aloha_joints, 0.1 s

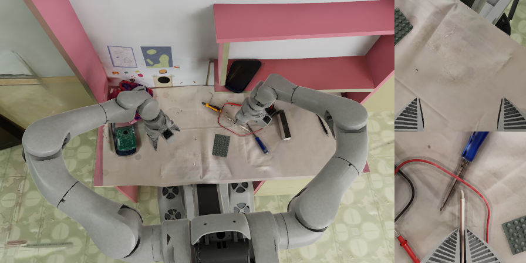R joints 9 -49 -113 -97 -93 56 -2, 524 -175 28, 15 17 -97, -76 65 0, 5. L joints -34 50 136 -115 -11 -1 -56, 437 154 109, 0 -10 -99, -57 82 -9, 119. Camera -42 41 1258, 40 -2 -92, -9 -100 -2
[-0.587, 0.866, 2.382, -2.003, -0.184, -0.018, -0.980, 0.99, 0.152, -0.848, -1.970, -1.696, -1.621, 0.981, -0.039, 0.04]

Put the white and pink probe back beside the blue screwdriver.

[-0.587, 0.866, 2.382, -2.003, -0.184, -0.018, -0.980, 0.99, 0.144, -0.842, -1.973, -1.687, -1.632, 0.973, -0.042, 0.01]
